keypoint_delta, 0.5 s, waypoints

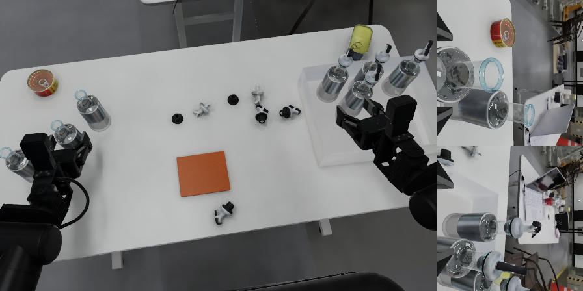R 329 753 402, -25 41 87, 96 1 28, 68. L -377 801 340, -12 43 89, 99 0 13, 75. Camera 879, 0 93 37, 100 0 0

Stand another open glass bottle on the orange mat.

R380496449417501378364501473 L500500504505500500496500499
